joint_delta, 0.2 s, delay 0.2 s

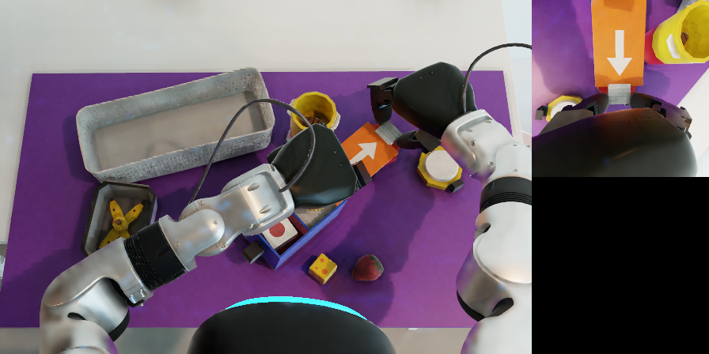R joints -62 -27 69 82 -17 -40 -13, 406 -115 66, -4 33 -94, 68 70 22, 24, tips -30 67 135, -29 99 126, -56 41 57. L joints -40 26 -51 -3 63 -1 -26, 301 -19 91, 19 5 -98, 41 -91 4, 45, tips 5 56 133, 6 110 136, 44 42 57. Camera 13 6 855, 37 4 -93, 8 -100 -1

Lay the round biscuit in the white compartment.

R500500500500500501500476t500501500i500500500 L504495493512505499510513i500500500m500500500
